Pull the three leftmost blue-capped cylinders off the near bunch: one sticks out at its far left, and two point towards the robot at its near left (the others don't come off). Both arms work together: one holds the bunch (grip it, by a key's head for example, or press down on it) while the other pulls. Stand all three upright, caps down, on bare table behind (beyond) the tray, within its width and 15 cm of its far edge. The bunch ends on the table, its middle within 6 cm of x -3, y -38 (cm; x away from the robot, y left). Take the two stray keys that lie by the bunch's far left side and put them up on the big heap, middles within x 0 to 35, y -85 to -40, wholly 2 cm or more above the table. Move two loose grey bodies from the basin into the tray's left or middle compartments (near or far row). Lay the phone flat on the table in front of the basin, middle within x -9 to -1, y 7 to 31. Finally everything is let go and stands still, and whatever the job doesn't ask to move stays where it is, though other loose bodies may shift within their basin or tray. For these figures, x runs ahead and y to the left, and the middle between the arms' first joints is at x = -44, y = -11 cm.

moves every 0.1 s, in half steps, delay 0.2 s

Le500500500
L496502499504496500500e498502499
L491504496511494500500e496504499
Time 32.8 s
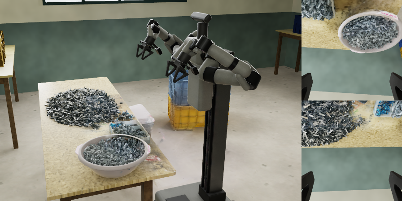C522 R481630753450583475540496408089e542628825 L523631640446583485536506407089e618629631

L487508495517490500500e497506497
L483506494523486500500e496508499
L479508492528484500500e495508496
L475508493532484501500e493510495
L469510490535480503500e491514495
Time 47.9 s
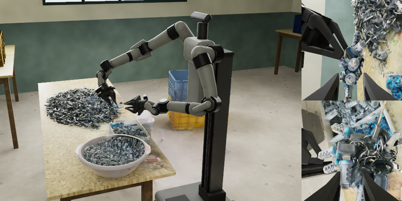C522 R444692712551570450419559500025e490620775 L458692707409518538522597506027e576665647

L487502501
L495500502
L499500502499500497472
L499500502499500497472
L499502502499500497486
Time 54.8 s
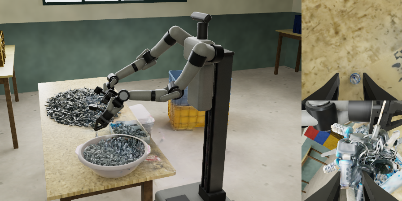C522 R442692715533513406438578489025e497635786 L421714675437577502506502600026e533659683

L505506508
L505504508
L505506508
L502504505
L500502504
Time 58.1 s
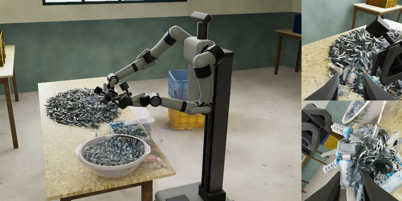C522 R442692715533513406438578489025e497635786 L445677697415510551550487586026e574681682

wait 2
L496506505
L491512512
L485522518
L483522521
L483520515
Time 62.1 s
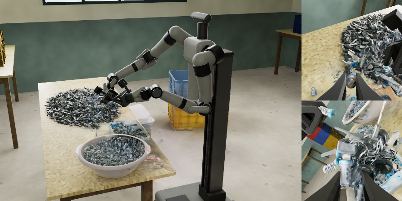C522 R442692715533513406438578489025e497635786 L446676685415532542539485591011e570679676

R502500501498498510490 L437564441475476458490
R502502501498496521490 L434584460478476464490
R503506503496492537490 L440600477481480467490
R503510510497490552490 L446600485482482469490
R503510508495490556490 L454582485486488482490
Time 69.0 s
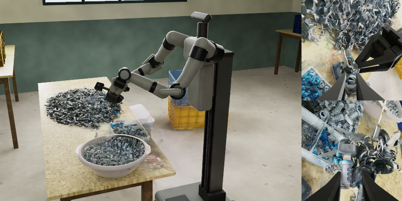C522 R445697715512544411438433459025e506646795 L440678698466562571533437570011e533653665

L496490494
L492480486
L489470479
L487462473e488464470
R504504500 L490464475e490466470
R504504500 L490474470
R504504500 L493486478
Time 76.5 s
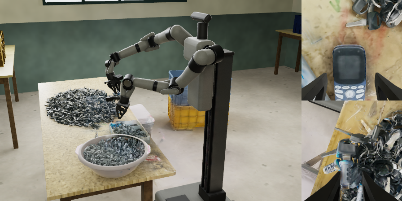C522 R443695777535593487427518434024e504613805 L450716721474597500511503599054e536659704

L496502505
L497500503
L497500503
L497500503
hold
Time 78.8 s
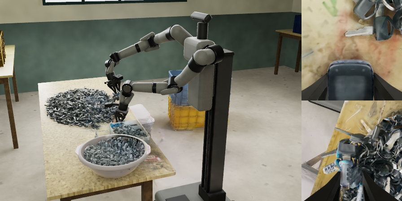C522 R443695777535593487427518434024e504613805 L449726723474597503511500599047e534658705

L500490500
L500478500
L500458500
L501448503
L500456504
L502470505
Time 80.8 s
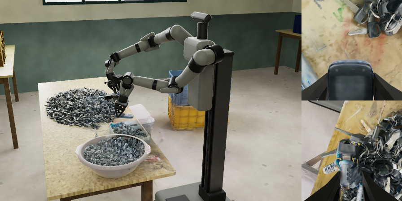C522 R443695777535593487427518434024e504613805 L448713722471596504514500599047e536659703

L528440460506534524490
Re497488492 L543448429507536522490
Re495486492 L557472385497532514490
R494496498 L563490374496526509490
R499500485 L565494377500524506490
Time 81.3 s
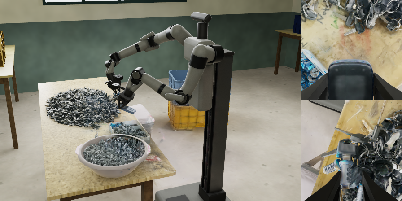C522 R444696778536592488427520435024e503612805 L457696713457587523542497590047e547665674

R512512479 L565494377500524506490
R530530460 L562492372496522505490
R543542450 L563496374495522502490e584400365
R548546443502500501490 L563502376494518498490e581390385
R545546444 L563504370491514495490
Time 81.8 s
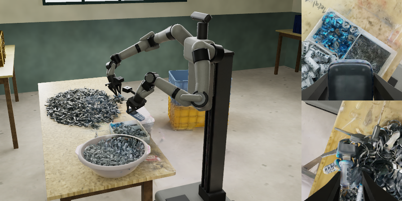C522 R446698770535593486427517434024e503612805 L472695688458585533560499580047e564656641

R542548452 L562510374488512491490
R539552455 L564514379487510489490
R529558470 L559522379485510488490
R520562486 L557526380485510488490
R514556503 L541564404482508485490
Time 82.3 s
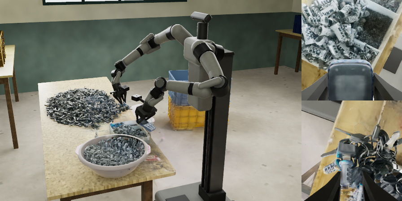C522 R454708756533593485426516435024e504614804 L488697660468589531569500572047e580633622

R509546510 L524592426479510483490
R505532508 L510596474489510485490e473540515
R502522507 L496578494495508492490
R502516505 L486554497496506499490
R503512503 L490544498
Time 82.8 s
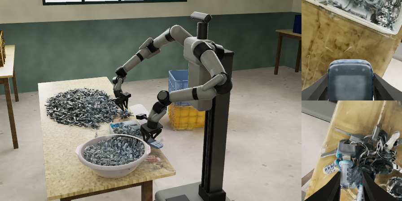C522 R456717755534593486426517435024e503620802 L497717641482596520574500567047e582631621

R504508506502498501514 L497534501
R503508508502500501514 L501526503
R498492512502500501513 L497510501
R492476514
R488464515 L497498497499502502516
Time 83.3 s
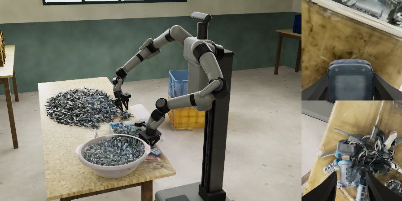C522 R456718754534593485426516435035e502620801 L495726641483597520575500566047e580637624

R491462512 L497498497500502500516
R498478506 L500484496500500500512
R500492504 L501470496
R507502505 L501460498
R507504503 L500458494
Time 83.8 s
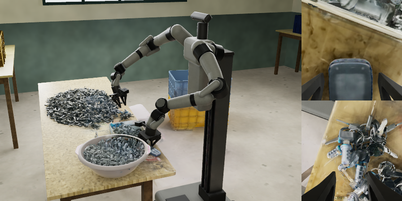C522 R453711756532594486426516435037e503616802 L495725642483596520576500565061e580636624

R507504503 L500474496
R507504503 L500490496
R506502502 L503498497
R506502502 L503498499
R504502501 L503498499
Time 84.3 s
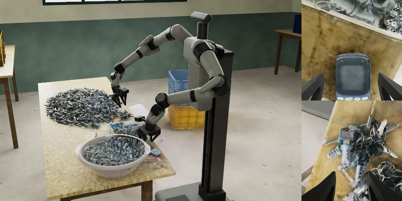C522 R453711756533593486426516435037e503616802 L494718641482596519576501565061e580632622

hold
hold
hold
hold
hold
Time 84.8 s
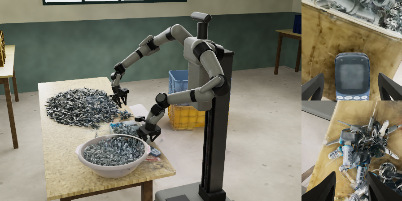C522 R453711756533593486426516435037e503616802 L495718641482596520576501565061e580632622

R492496493502508501500 L501486498498502499500
R487492484502516501500 L501472498
R469484469505536504482 L498442495497506501500
R460478448506550507482 L498422493496510500500
R455482440507562509490 L488402480491520501464
R454492442508568512500 L481394476487526499464
R457502445509570510500 L460420459480544501478
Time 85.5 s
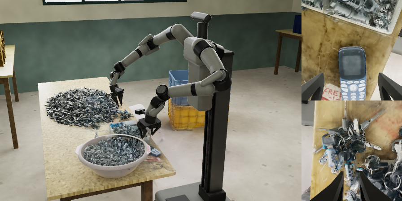C522 R447708750526595482409518461018e501615800 L495706641484597519579501561055e581625620

R461504444510570508500 L442448450476558501500
R458500441509570510500 L436480443474560501500
R454500442508570512500 L433494451477562500500
R461508444508570507500 L431510452478562500500
R468520449509572505500 L428516449477560500500
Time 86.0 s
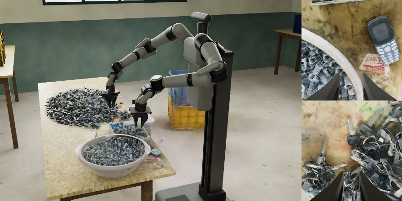C522 R435706737503598480404508525018e497621791 L483691628490599506598508520025e575616620

R476540452507562505500 L440526455483544500500
R485562451506550502500 L452536469489530500500
R499566470505534498500 L471538480495516502500
R507552477503520497500 L483532489499506502500
R500524496504510501500e500504478 L488516498
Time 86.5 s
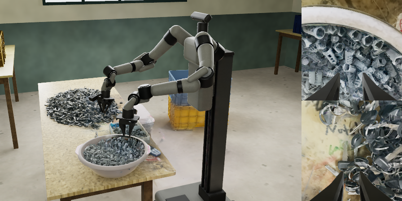C522 R426712726488599488431500572018e494639773 L471697616493600494598506481025e563623624

R494506504e496494494 L493506502
R495498509 L494502504
R495498507 L495502502
R497500507 L495502502
R497500507 L495502502
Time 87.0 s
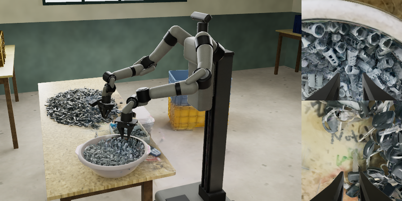C522 R427717723488599490436500577018e495642767 L469700614493600494598506480025e560625625

R497500507
R498500506
R499500504
hold
hold
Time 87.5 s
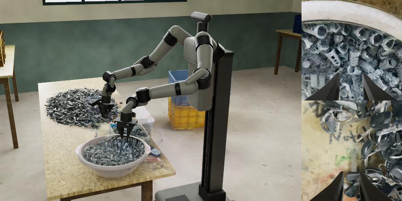C522 R427717724488599490436500577018e495642767 L469700615491599494598507479025e560625625

hold
R503516503 L500512500500502500500
R507530503500498500500 L502522501500506500500
R511544500 L503534503
R514550497 L501538503500504500500
R512538496 L500530504
R511522489e497494490 L501518503
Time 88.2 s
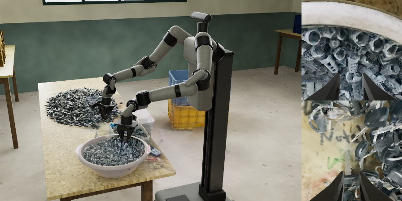C522 R426723727486599492436498577018e495643767 L469706615491599494597507476025e559627626

R504512489e495490492 L499510502
R503506493 L498508499
R501506492 L497508501
R501508492 L500508500
R502506490 L500504500
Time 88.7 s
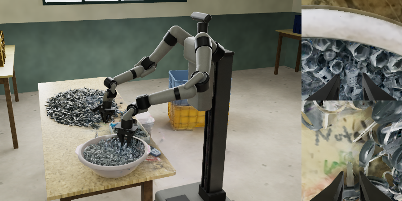C522 R427727726487599492436498577018e495643765 L469709615491599494597507475025e558629627

R502504490
R502504490498498499488 L498500499500500500482
R502504490498498499488 L500500500500500500482
R500504494499498502495 L500500500500500500492
R506506496
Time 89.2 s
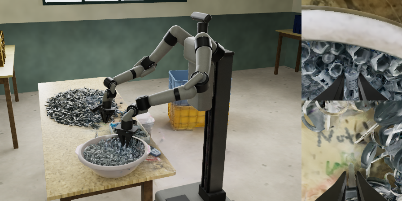C522 R427727726488599491436499577010e495642765 L469710615491599494597507475013e558630627

R506508496
R508508497
R507500494 L500486500500500500504
R507494494 L500472500
R511488489 L502456505
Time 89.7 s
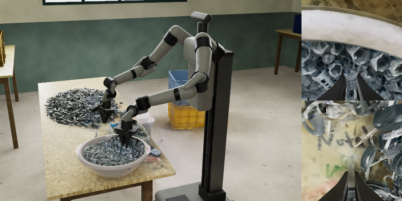C522 R427727725487599491435498576008e495642765 L469710615491599494597507475011e558630627

R511480483 L504442506
R502458488 L506450507
R498440493 L509464505
R492442499 L510484502
R490456503e491478513 L510498502
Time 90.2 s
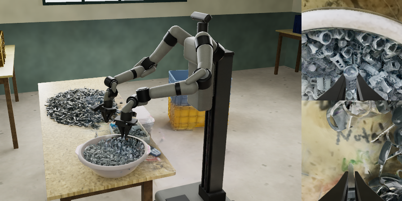C522 R430723722489599491434499575008e495643766 L468699617489599495596509475011e560625625

R493474502e491480507 L508502501
R488480504 L506502502
R489486502 L506502502
R491488501 L506502502
R491488501
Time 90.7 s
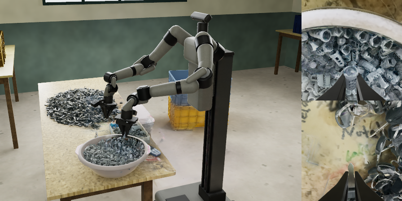C522 R430717721489599491434500576007e494641768 L469698617490599494596508475011e561624624

R491488501
R492490499
R494492500
R498496499
hold
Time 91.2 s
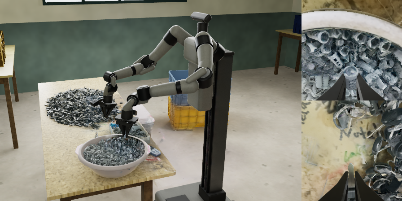C522 R429716722488599491435499576007e494641768 L469698617491599495597508475011e561624624

hold
hold
R499484504 L502490511
R497466507 L504482523500498500500
R487446527500492500500 L506468552500494500500
R482434542500484500500 L510460568501490498500
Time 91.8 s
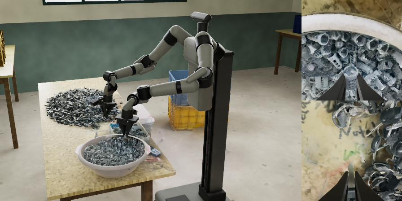C522 R430714722489599491435500576007e494639769 L470697619491599495597507476011e562623624

R466452588501462503500 L516474596503486497500
R453474617500444504500e495378569 L522488609503480497500
R444484650505440504500e507400560 L526506622505478498500
R440484657507442505500 L525512623505478498500
R446484640505438504500 L521514624503478497500
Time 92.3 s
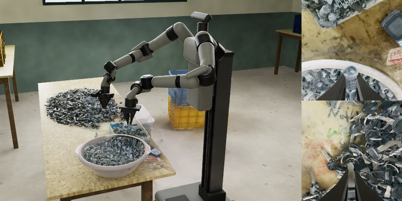C522 R424705737493599485414502551007e492622781 L474691641494600495599506490011e563622624

R458494636504436500500 L519512629503480497500
R467502624505442498500 L515512628505480498500e444516534
R470504611503450499500 L513514627504480500500e437514542
R490530565503470497500 L490536603503486503500
R511558517502488494500 L477566583502490505500
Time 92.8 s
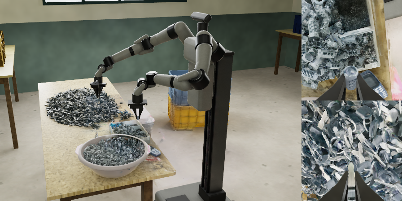C522 R409701772497599484400497500007e494615788 L483696672501600499599499512011e556628630

R517558485500492494500 L480580552501494503500
R511538487500496496500 L490578537
R507516498 L487566517
R507508505 L490562509
R507506503503498497510 L492548505
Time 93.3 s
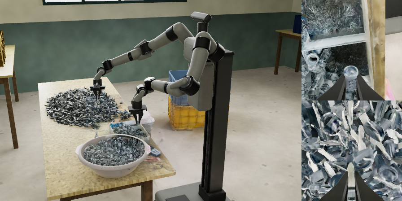C522 R409708776500599483400498491007e492621783 L480712687502600500598498519011e547639640

R506504502503498497510 L490534503
R506490502503498497507 L487512501500500506500
R507476505 L485500501500500506500
R502462505 L487496499500500506514
R493452502 L487496499500500506513
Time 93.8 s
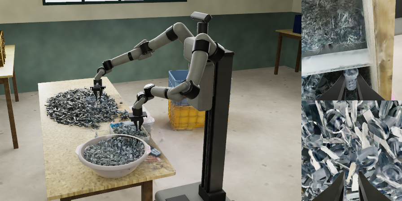C522 R410708777502599485400500490016e492620783 L481722688502600500598498519011e547644643

R496470500 L488486498499500504508e493488497
R500490500 L487474499e491482495
R504500500 L490456498
R505502498 L499448502
R504504500 L504458500
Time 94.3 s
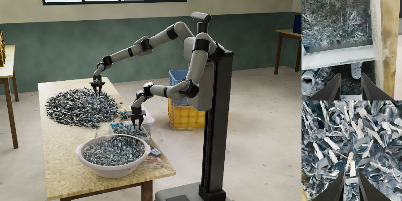C522 R409701778500599485400499490016e493616786 L478717688499600500598501519023e546642643

L503470497
L505486498
L504496500
L504502500
L506502500
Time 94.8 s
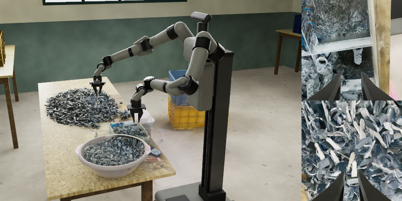C522 R409702778501599485400500490016e493616786 L478710688499600500598502518023e546638641

L506502500
L506502500
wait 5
R507496488 L499486497
R514494475 L499470497
R523488445503500503505 L494442487
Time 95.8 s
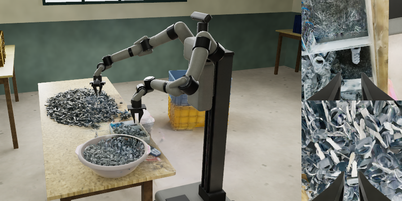C522 R411702777502599486400501490016e493615787 L480710688500600500598500518023e546636640

R528478427504502506505 L495422479499500504500
R539490406505502504500 L492430437496498505500
R544504397507504503500 L489446399496498505500e540438451
R553518392509504504500 L495468369494498504500e555442446
R555522384507502503500 L494474367495498507500
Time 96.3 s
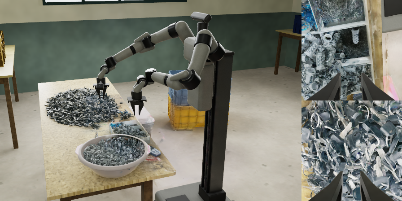C522 R420702759501600492400500493019e495611789 L480695678500600500598500518023e550627634

R553524385507500503500 L493480369495500507500
R549526390507500503500 L495486369495500507500
R541538411506500502500 L500498371
R534550428502500501500 L501504365
R525550458 L500508367496498505500
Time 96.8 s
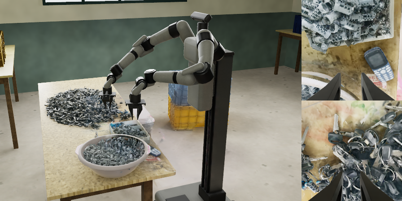C522 R432708735499600499400499495019e493614781 L479690650496600497598504517023e562618624

R516542480503502499500 L499512369496498505500
R501520496 L500514373
R496506499 L500512373496498505500
R494500498 L499512375496500505500
R495500502 L499512375498500506500
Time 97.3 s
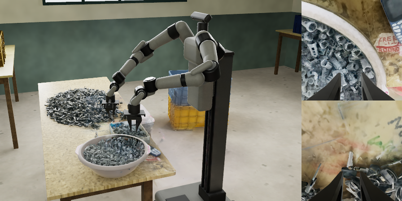C522 R437717726501600499400501495019e492620775 L479692614495600494598506519023e568616621

R494500504 L495522391
R495500502 L489534418
R497500503 L484540459
L483538483
L484520498
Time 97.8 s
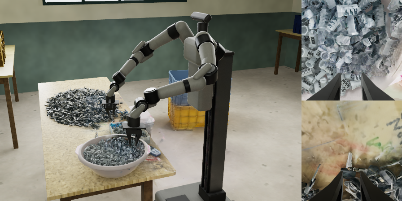C522 R437717726500600500400500495019e492620775 L480697589494600493598507520023e566619622

L487506499
L493498497
L493498497
L493498497
L493496495
L496498499
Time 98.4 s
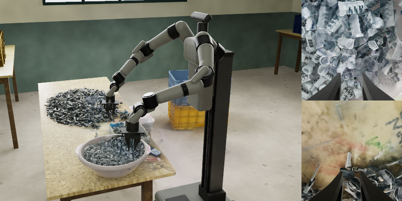C522 R437717726499600500400499495019e492620775 L479701589494600494598507519023e562622623

hold
hold
hold
R502510501500504500500
R503518503500510500500
R507532503501516498500 L500514500
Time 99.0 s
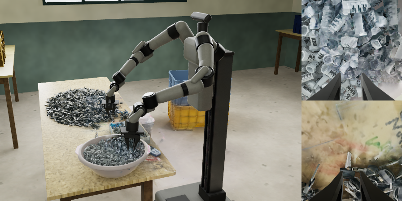C522 R437717726499600500400499495019e492621774 L478700588492600493598509519023e562622623

R508540501499518497500 L499524502
R510536495497512497500 L500536504
R510530495 L500542506
R504516495 L500532504
R500508494 L500520504
